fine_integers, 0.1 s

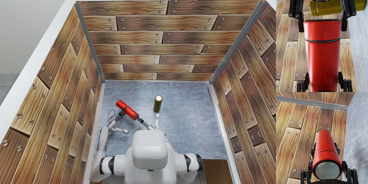R 405 69 145, 66 74 9, 18 -5 -98, 68. L 476 165 153, 72 -67 16, 17 -5 -98, 66. Camera -104 47 1302, 56 0 -83, -3 -100 -2
40533,6892,14525,-14692,4186,-7245,6783,47622,16453,15312,-6199,15790,-17906,6565

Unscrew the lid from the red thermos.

40471,6862,14522,-15849,828,-10736,4244,47639,16482,15303,-6191,15792,-17922,4238
